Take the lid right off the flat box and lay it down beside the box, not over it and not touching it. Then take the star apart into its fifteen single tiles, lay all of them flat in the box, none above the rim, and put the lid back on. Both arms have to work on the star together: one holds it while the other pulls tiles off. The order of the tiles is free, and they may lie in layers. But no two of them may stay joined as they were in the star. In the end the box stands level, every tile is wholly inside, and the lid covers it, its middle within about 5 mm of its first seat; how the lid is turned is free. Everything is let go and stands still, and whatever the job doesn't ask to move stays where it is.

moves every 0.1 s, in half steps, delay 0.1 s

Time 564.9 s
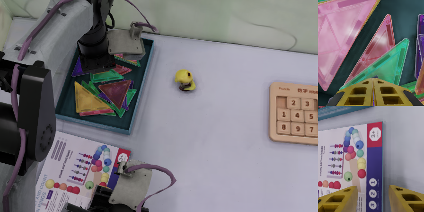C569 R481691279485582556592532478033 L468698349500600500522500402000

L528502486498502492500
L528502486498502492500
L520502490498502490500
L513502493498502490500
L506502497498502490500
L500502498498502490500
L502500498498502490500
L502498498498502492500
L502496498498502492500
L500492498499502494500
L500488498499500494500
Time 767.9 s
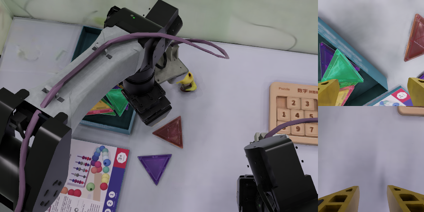C569 R545674279501594534600500498030 L492689323499600497559498419074

L550508462506502499500
L552514461506502499500
L541508470
L534514475504500499500
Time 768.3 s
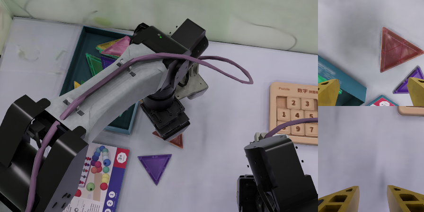C569 R545674279501594534600500498030 L502691316499600498555499416074

L523520481504500499500
L519526482
L519528482
L519524484502502502500
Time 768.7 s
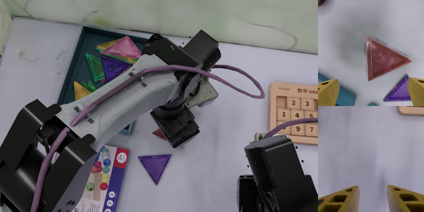C569 R545674279501594534600500498030 L505693314500600499555499416074

L512528488
L504532489
L500534490
L502534489
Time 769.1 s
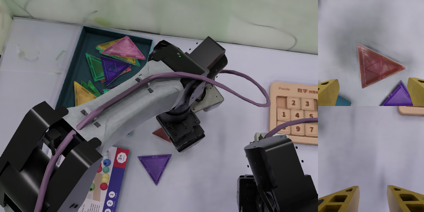C569 R545674279501594534600500498030 L507695313501600500554500416074

L502532489
L502526489
L500520492
L498516492
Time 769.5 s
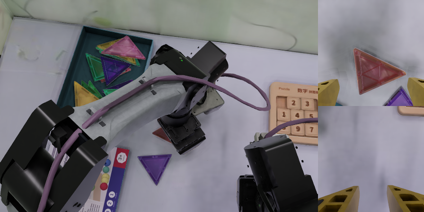C569 R545674279501594534600500498030 L508697313501600500554500416074

L497516493
L497516493
L496516491
L497514493
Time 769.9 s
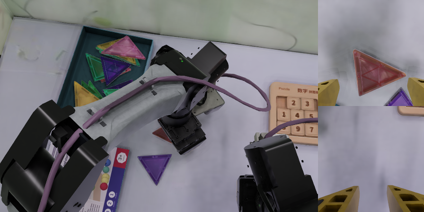C569 R545674279501594534600500498030 L508698313501600500554500416074

L497508496
hold
hold
hold
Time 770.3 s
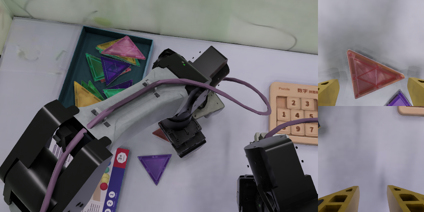C569 R545674279501594534600500498030 L508699312500600500554500416074

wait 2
L499502494
L498502488
L499502486
L502502489
L504500499
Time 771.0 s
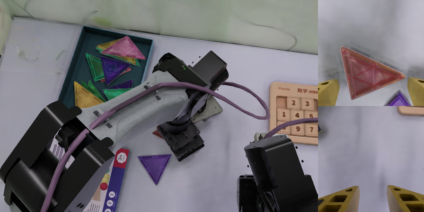C569 R545674279501594534600500498030 L507701310498600498554500416074

L505502503
L505502503
L503502504
L502504502
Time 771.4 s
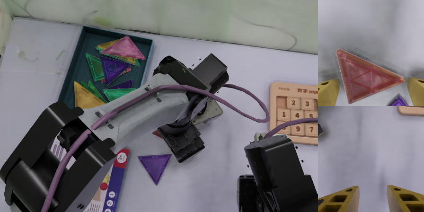C569 R545674279501594534600500498030 L508702310499600499554500416074

hold
hold
hold
hold
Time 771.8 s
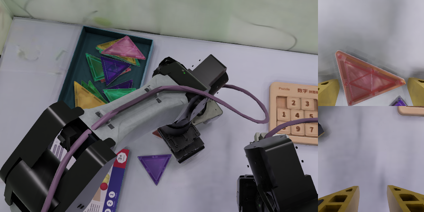C569 R545674279501594534600500498030 L508703310499600499554500416074

L502498502
L505496503
L504496501500500498480
L505496503500500498480
L502496502500500498489
L502496502500500498494
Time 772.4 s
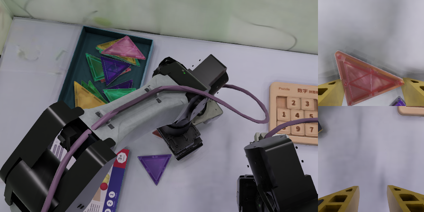C569 R545674279501594534600500498030 L508703310499600500554500416061

L502498502500500500494
L502498502500500500494
L502498502500500500504
L502496502
L502496502
L502496502
L502498502
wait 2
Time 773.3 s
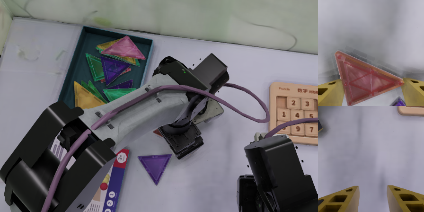C569 R545674279501594534600500498030 L508702310500600500554500416061

hold
L498484502
L498470502
L487446509
L474426513500498500500
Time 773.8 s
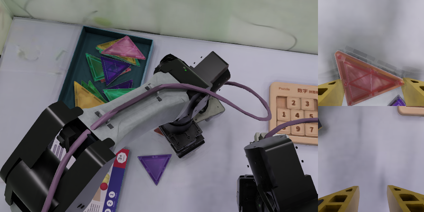C569 R545674279501594534600500498030 L509701311500600500554500416061

L452424526
L434424537502496498500
L425432543
L421448546
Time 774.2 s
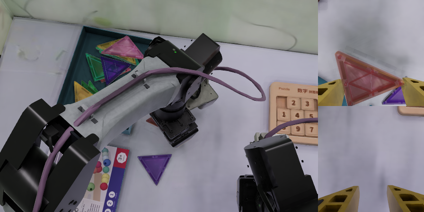C569 R545674279501594534600500498030 L501693316499600499558500418061

L423462546502504498500
L421470546
L445472533504506497500
L448476535506506497500
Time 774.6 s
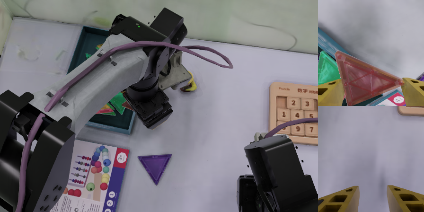C569 R545674279501594534600500498030 L491691323499600498560499420061

L445482539506506497500
L432486548506504497500
L443486540506504497500
L443494540504504497500
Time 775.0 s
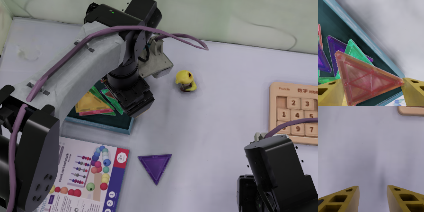C569 R545674279501594534600500498030 L482690329499600499560499420061

L446502539502506498500
L447506541502506498500
L455508531
L462510524
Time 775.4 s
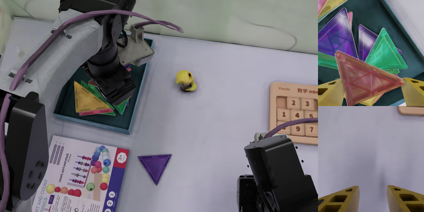C569 R545674279501594534600500498030 L473690335500600499561500421061

L471508520
L472508522
L469508520502502500500
L473508519
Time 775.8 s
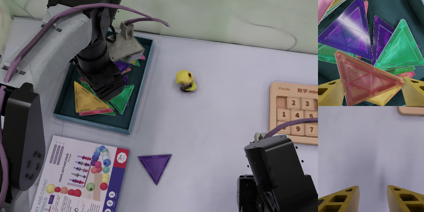C569 R545674279501594534600500498030 L468692337500600498560499420061

L482504514
L486506513
L486508513
L483512516
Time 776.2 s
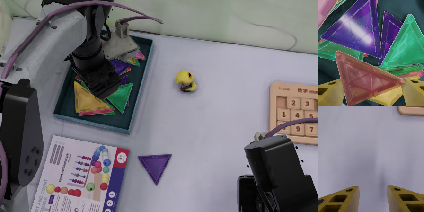C569 R545674279501594534600500498030 L467693338500600499560499420061

L481516516
L484512513
L488508511
L491502508
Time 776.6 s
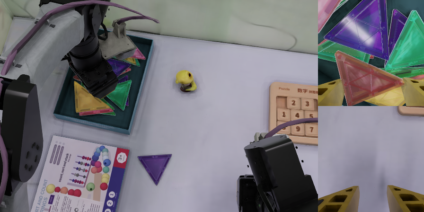C569 R545674279501594534600500498030 L466694339500600498561499420061

L491502506
L491502506
L491502506
L493502503
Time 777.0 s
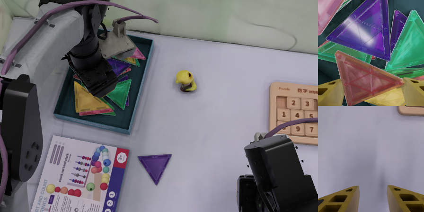C569 R545674279501594534600500498030 L465695340500600499560499420061

L494502501
hold
hold
L499502496
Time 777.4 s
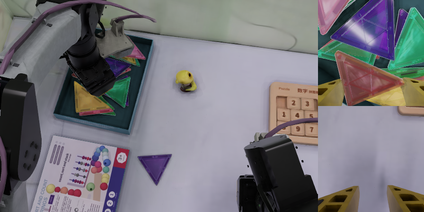C569 R545674279501594534600500498030 L465695341500600500560500420061

L499502496
L499502496
hold
hold
hold
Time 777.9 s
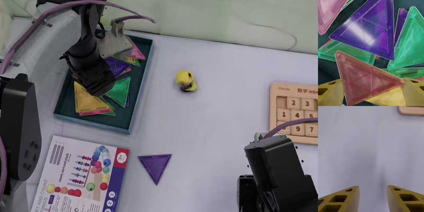C569 R545674279501594534600500498030 L464695341500600500559500420061

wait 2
L502504500
L504508499
L504512501
L504514501
L503514504
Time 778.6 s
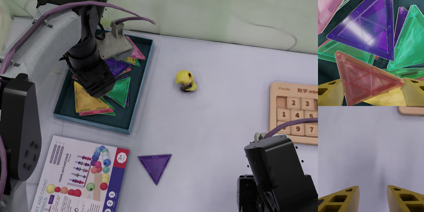C569 R545674279501594534600500498030 L464696340500600500559500420061

L500514502
L500514502
L500514502
L500514502
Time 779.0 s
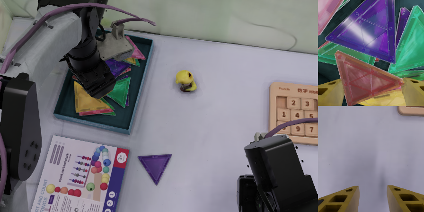C569 R545674279501594534600500498030 L464697340500600500559500420061

L500516502
L500514500
L500514500
L500510502
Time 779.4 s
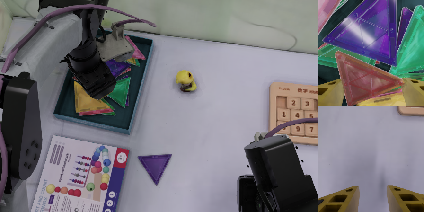C569 R545674279501594534600500498030 L464698340500600500559500420061

L500510502
L500508502
L500508502
L500506500
L500506500
L500506500
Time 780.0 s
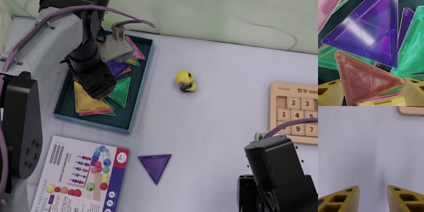C569 R545674279501594534600500498030 L464699340500600500559500420061

hold
hold
hold
hold
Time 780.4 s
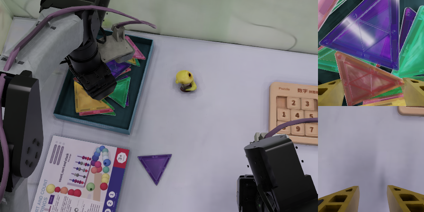C569 R545674279501594534600500498030 L464699341500600499559500420061

hold
hold
L498502500
L498502500500500500514
L498502500500500500507
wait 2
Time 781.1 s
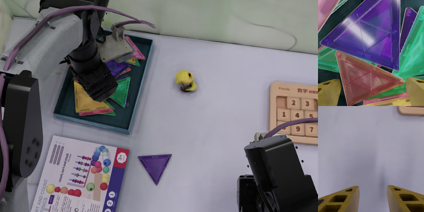C569 R545674279501594534600500498030 L464699341500600500560500420069

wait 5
L502498500
L500496500
L500490500
L500482500
L502470500
L503456504
L503438504
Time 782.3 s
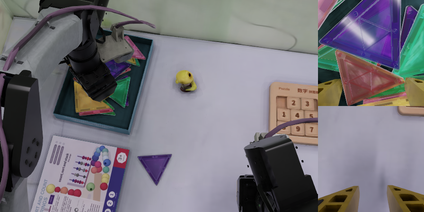C569 R545674279501594534600500498030 L464699340500600499560499420068

L503424506
L500420498
L498416488
L494424479
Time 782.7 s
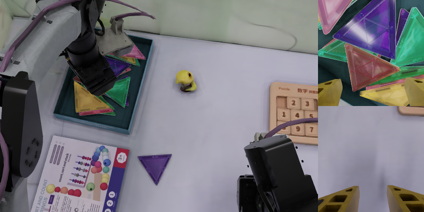C569 R545674279501594534600500498030 L464693341499600498560499420068

L493428475506500497500
L495438483507500497500
L495454487506500497500
L498468490
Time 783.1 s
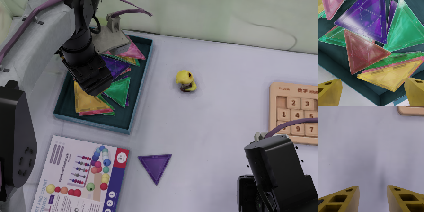C569 R545674279501594534600500498030 L463687339500600498560499420068

L500472492
L501472494
L501472496
L502474498
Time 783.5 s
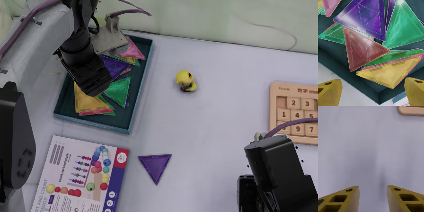C569 R545674279501594534600500498030 L463686338499600498560499420068

L502480500
L502488500
L502496502
hold
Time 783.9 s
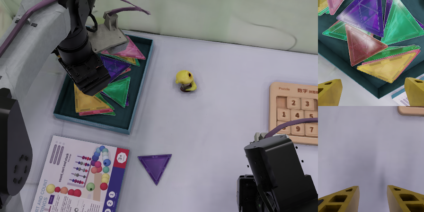C569 R545674279501594534600500498030 L463684337500600500560500420067

L503500504
L503500504
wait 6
L511502492502504500507
L519504480500508500507
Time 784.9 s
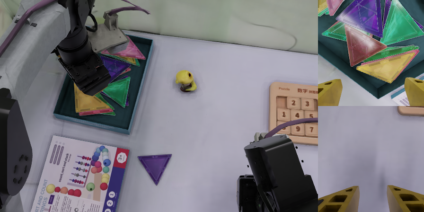C569 R545674279501594534600500498030 L463683337501600500560499420069

L534506455500516500500
L549506436500522502500
L561506425500528500500
L565506426502530500500
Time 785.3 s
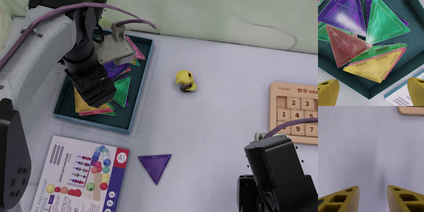C569 R545674279501594534600500498030 L467684331500600498554499416074

L556508434502526500500
L554512434502526500500
L554514432502526500500
L556516430502526500500
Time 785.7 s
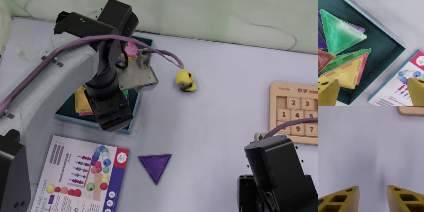C569 R545674279501594534600500498030 L476685320500600499541499409074

L555518428500526500500
L556520430502524500500
L554522430502522500500
L551528429500522500500
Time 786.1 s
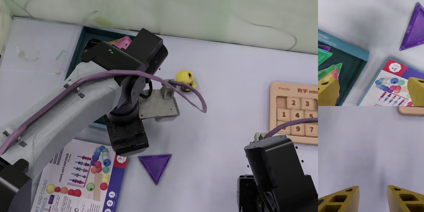C569 R545674279501594534600500498030 L486687308500600499526499403074

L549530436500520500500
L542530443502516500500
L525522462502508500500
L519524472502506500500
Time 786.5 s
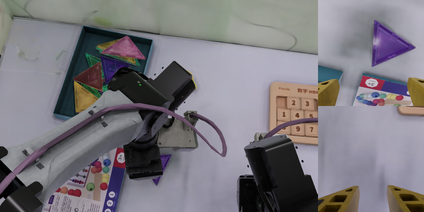C569 R545674279501594534600500498030 L493690298500600498513498401074

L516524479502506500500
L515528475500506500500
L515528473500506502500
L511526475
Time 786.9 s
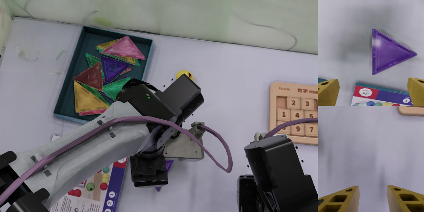C569 R545674279501594534600500498030 L496693296501600500508499400074

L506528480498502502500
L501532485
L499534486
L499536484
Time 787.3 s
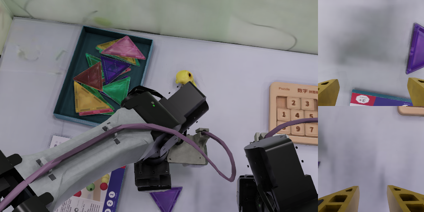C569 R545674279501594534600500498030 L498694295502600501506500400074

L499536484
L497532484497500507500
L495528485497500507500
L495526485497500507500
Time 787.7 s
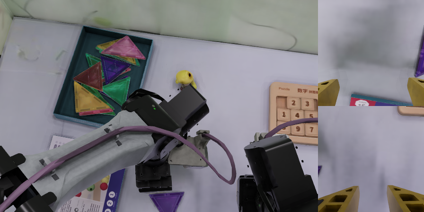C569 R545674279501594534600500498030 L498695294502600501506501400074

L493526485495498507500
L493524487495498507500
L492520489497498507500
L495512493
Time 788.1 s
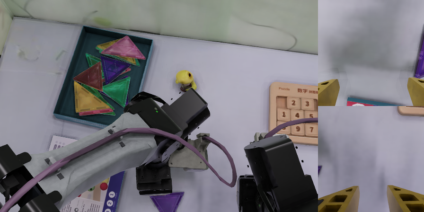C569 R545674279501594534600500498030 L498698293500600499506499400074

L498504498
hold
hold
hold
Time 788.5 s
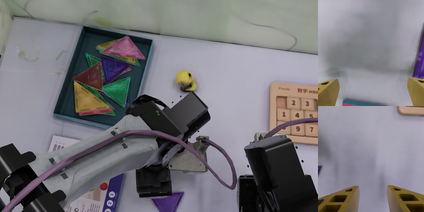C569 R545674279501594534600500498030 L498699292500600499507499400074

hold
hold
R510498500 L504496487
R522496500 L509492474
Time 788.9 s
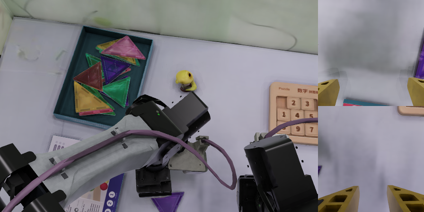C569 R545674279501594534600500497030 L498699292499600500507500400074

R538492499 L516492448
R544490497 L518490433
R536492495500492500500 L515486442
R527492495498488500500 L516484454501496496500
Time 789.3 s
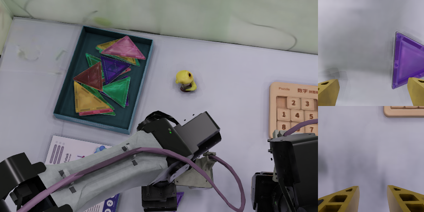C569 R552673279503594535600500492030 L501700284497600499504499400074

R520492496498488500500 L514486465501494494500
R518492497498490500500 L510490467501496496500
R514490499500490500500 L508490468501496496500
R510490500502490502500 L510488476501496494500
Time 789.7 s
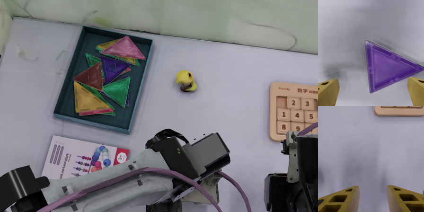C569 R557673279503594533600499494030 L502700278497600499504499400074

R509488502502492502500 L509488482503496493500
R507486503502492502500 L509488484503496493500
R507486503502494502500 L509490482501498494500
R509488502502494502500 L509490482501498494500
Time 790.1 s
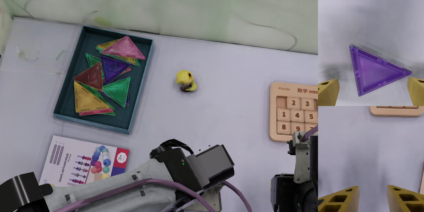C569 R559672278503594533600498495030 L503701274497600499505499400074

R507488503 L508490486501498494500
R502490502502494502500 L506488491501498494500
R496490503502494502500 L505488495501498494500
R494490503 L506486497501500494500
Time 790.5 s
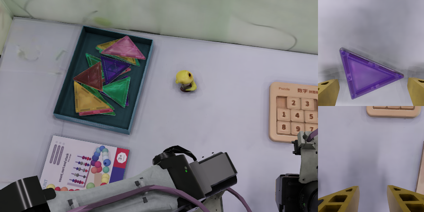C569 R561672278503594533600498496030 L504701273497600499506499400074

R494490503 L504486497501500494500
R496490503 L504486497501500494500
R496492503 L504486497501500494500
R498494500 L504488497
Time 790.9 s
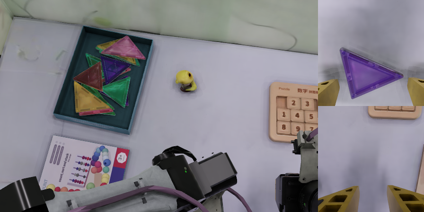C569 R560671279502594534600499497030 L504700273497600500506500400074

R498498500 L504494497
hold
hold
hold
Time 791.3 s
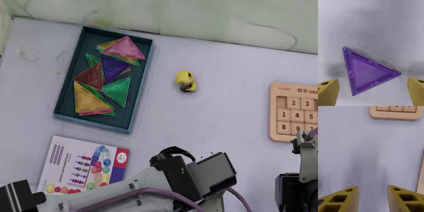C569 R560671279502594534600499498030 L504699273499600500506500400074

hold
hold
L500506500500498500500
L500512500500496500500
